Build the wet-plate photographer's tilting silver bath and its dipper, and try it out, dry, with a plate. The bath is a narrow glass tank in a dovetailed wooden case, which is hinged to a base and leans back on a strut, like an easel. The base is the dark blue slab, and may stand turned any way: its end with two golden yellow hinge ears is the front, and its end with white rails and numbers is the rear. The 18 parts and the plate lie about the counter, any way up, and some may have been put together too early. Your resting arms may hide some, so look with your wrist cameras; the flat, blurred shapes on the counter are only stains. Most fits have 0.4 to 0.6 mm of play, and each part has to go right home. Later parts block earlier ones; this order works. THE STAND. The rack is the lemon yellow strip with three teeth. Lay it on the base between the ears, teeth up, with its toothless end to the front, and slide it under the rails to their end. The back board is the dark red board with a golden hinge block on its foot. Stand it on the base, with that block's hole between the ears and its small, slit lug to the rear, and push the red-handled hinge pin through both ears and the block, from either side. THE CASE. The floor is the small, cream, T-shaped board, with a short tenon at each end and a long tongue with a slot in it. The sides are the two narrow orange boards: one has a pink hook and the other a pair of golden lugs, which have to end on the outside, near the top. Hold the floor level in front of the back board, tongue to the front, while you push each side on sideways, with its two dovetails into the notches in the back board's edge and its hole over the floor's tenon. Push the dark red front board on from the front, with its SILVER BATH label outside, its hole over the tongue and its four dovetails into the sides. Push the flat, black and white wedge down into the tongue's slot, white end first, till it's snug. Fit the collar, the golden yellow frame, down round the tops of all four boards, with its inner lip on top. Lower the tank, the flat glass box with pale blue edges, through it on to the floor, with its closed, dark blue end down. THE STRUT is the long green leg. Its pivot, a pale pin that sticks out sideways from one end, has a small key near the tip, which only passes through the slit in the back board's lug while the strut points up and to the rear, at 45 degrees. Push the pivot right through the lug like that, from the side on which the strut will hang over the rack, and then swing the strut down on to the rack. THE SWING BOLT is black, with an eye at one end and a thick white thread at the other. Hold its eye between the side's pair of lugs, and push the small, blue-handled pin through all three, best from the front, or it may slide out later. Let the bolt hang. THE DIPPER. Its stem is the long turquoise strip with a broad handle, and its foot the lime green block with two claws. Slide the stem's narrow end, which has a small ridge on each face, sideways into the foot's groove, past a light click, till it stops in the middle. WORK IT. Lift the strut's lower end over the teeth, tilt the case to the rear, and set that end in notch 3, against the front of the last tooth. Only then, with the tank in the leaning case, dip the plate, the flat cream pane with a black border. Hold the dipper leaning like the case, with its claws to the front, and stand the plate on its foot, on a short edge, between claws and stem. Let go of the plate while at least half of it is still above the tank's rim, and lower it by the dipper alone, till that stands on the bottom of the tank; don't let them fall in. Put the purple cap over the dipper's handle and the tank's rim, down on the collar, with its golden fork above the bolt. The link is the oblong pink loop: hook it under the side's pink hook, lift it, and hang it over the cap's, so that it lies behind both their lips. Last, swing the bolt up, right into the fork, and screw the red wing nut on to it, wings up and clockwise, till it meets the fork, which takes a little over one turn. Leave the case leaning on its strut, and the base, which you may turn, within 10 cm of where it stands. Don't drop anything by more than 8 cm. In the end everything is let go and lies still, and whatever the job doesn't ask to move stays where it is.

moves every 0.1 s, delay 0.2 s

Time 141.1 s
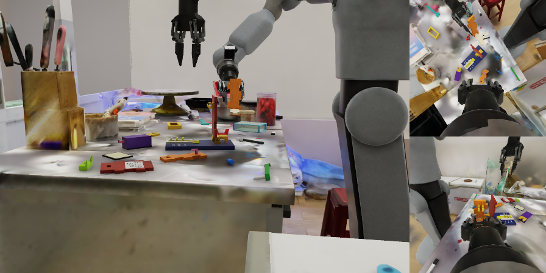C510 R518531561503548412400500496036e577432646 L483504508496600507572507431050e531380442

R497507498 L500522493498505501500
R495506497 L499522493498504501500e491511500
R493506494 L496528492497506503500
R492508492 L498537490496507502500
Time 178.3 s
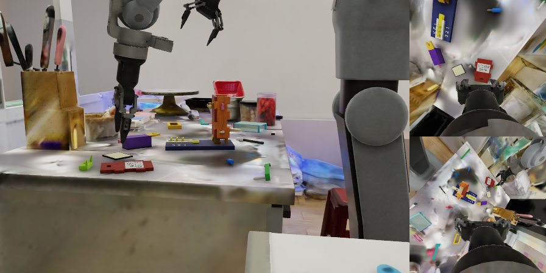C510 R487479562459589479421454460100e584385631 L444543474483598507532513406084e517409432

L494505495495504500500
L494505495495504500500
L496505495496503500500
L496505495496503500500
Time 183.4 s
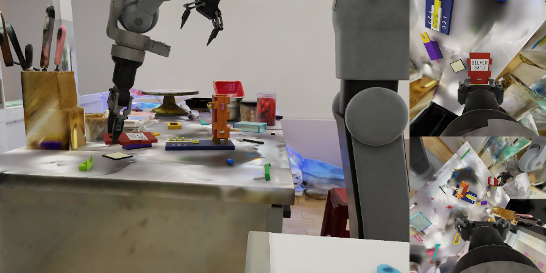C510 R487479563459589479421454460100e584385631 L441541477475597505541515410070e517409434

L511478535511488504490
L512480534510489503490
L509485526507492502490
L508486526507492502490e503502491
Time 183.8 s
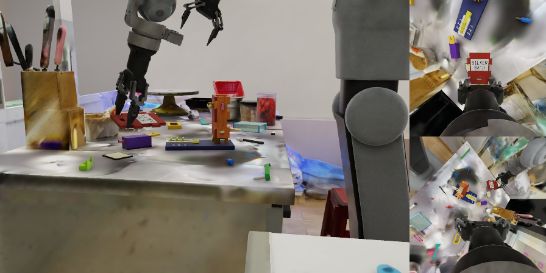C510 R487479563459589479421454460100e584385631 L446533489469594513556529422070e520405430

L509484530509490503490e503503490
L510486529508493502490
L511486529508493501490
L509483531509491502490
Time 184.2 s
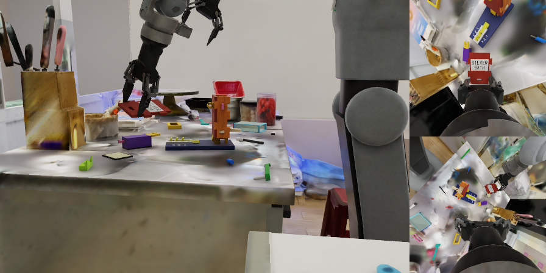C510 R487479563459589479421454460100e584385631 L450528499464592519563539433070e521405427

L510484530508492502490
L511485530509492501490
L511485532510491501490
L511486530509493501490
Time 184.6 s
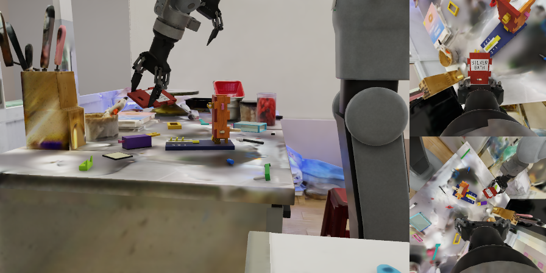C510 R487479563459589479421454460100e584385631 L454521512459587526572549450070e521406426

L512486530509493501490
L512484531509491501490e498500506
L512486530509493500490e498496509
L512485530509494501490
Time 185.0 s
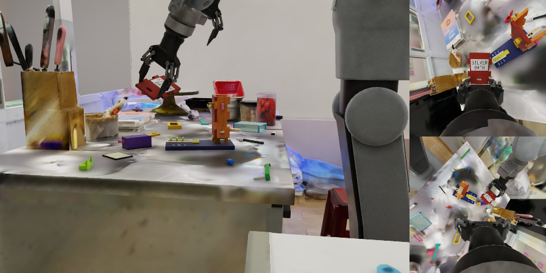C510 R487479563459589479421454460100e584385631 L458517522455584530576554464070e520408426

L511484529510492501490
L513486528509493500490e497499509
L512486527509493500490e497494512
L512483529510492501490
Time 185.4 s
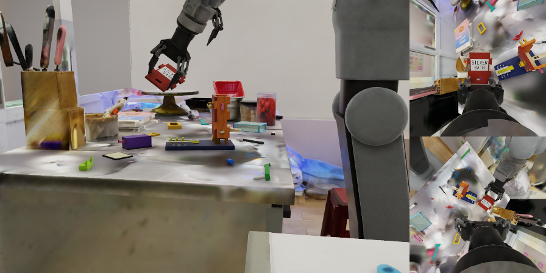C510 R487479563459589479421454460100e584385631 L463512534451579537579558481070e519409428

L512487524509494500490
L514487525510494499490
L514484527512491499490e497500510
L512487521508495500490e499493511
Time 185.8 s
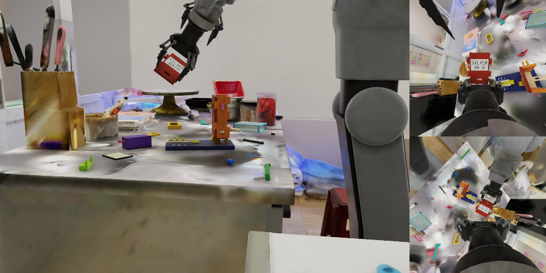C510 R487479563459589479421454460100e584385631 L468505545446573542581559502070e518408432

L513486520510496500490
L513482522514492499490
L519483524515491497490e498500507
L518481521516492498490e500491510
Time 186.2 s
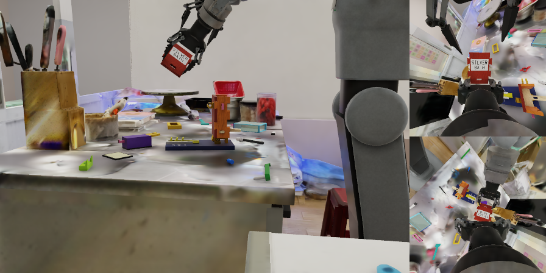C510 R487479563459589479421454460100e584385631 L473499553442566548581556520070e517409435

L516480515515492499490
L517484510515492497490
L512490507509496498490
L505497502e501496501
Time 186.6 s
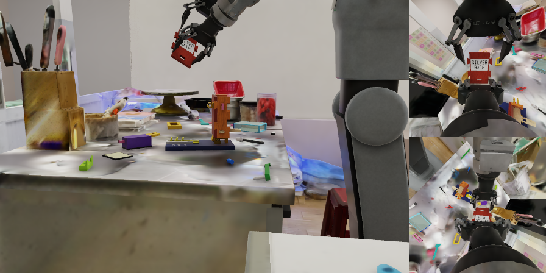C510 R487479563459589479421454460100e584385631 L480493559438557554579547540070e516409436

L500498501e501494502
L499498502
L500499502
L500499501
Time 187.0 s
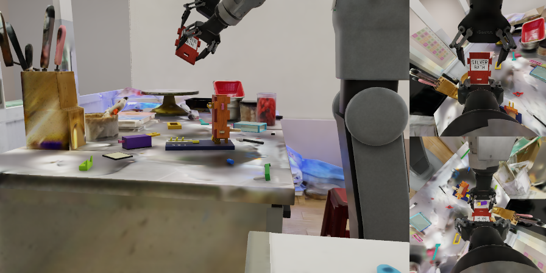C510 R487479563459589479421454460100e584385631 L480492559438557554579546541070e516410435

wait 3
R497504499501500500500
R493508497502499500500
R492513496
R493515496
R495514497
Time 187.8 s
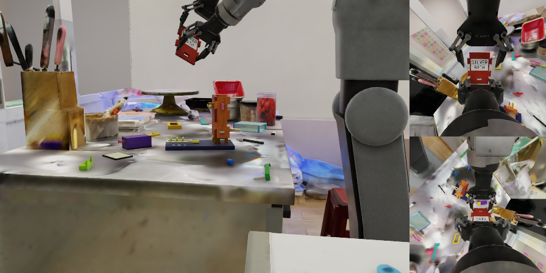C510 R484482562459589480421454459100e582385630 L480492559438557554579546541070e516410435

R498510498
R498508498
R497507498
R497507499
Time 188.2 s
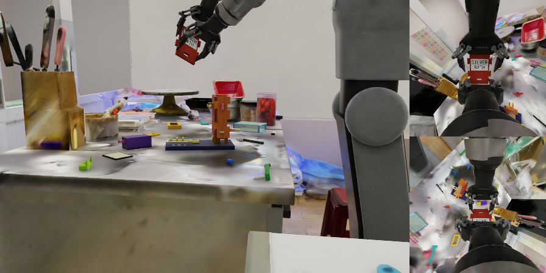C510 R483486561459589479421454459100e578386628 L480492559438557554579546541070e516410435

R498506499
R499505499
R499505499
R498506499
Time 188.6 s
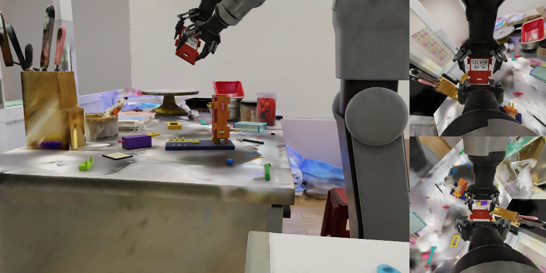C510 R482488560459589479421454459100e577387628 L480492559438557554579546541070e516410435

R498506499
R499504499
R499502500500500500460
R500502500500500500460
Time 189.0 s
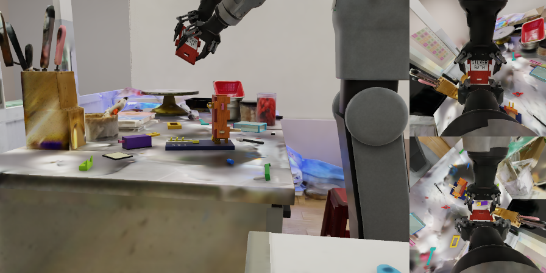C510 R481489560459589479421454459100e576387628 L480492559438557554579546541070e516410435

R500502500500500500460
R500501500500500500460
R501501500500500500460
R501501500500500500460
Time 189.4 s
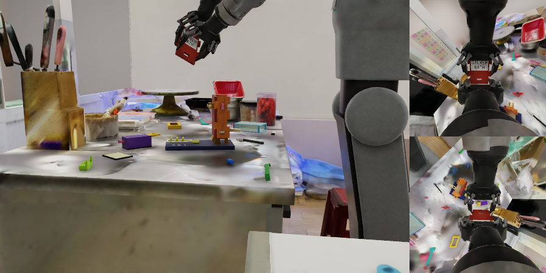C510 R481489560459589479421454459086e575387628 L480492559438557554579546541070e516410435

hold
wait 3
L500500500501500500514
L500500500500500500511
L500500500500500500509
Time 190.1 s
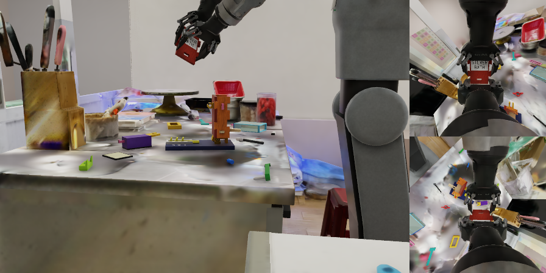C510 R481489560459589479421454459087e575387628 L480492559438557554579546541071e516410435

Le502490504
L504497495e505486501
L508493491
L517487485
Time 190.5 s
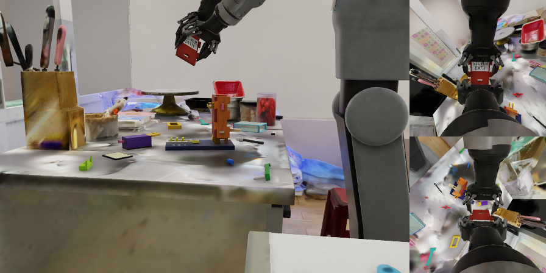C510 R481490560459589479421454459087e575387628 L481491559438556555579546541080e517407435

L522482481
L516488489
L507497497e504491500
L501501499e502493503
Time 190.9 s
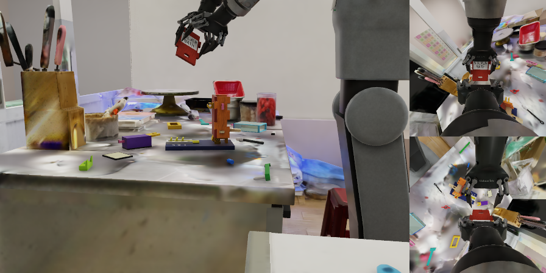C510 R481490560459589479421454459087e575387628 L487485553438556555579546541080e520404430

hold
L501502499
hold
hold
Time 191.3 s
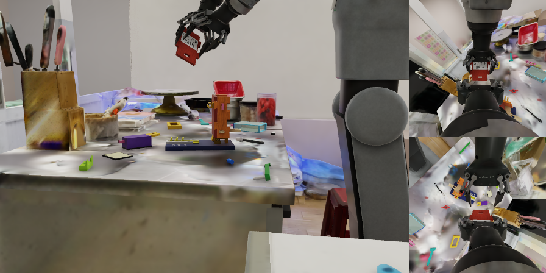C510 R481490560459589479421454459087e575387628 L487485553438556555579546541080e521402430

hold
hold
hold
R511500510504496501490 L500501500496504502460
R522500519507491503490 L501502499492509505460
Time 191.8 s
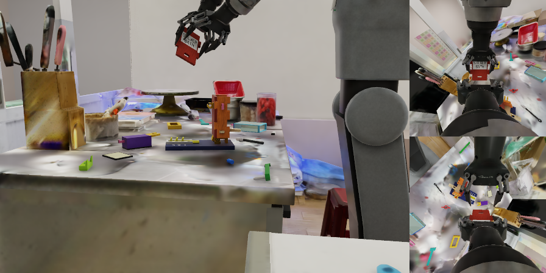C510 R481490560459589479421454459087e577387628 L487485553438557555579546541080e521401430

R525501519506491503490 L499501498493508505460
R529505515506490502490 L499502496493508505470e509477506
R533507514508488503490 L499502496491510506482e512472509
R529507511506491502490 L498501497492508505492
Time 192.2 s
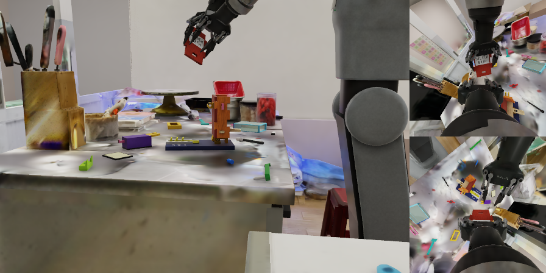C510 R489489567457588482430455445087e585386632 L488487552442559556580554526030e523397431

R529510506506491502490 L499503496493507505500
R532513505508489503490 L500503496492509506500e511479508
R531513501506490501490 L501503495493508505500e512476511
R530515498506491501490e511507508 L500501496493508506500
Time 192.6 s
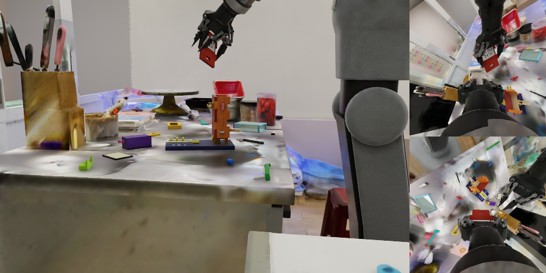C510 R502493571455588486442460429087e594387636 L488488551445561557577563507022e528388433

R530517497507490503490e508507507 L501504495492510506500
R531518494506490501490 L501504496493509505500
R528520491506490501490 L501504495493508505500e510484508
R527522489507490502490 L502503496493510505500e512482510
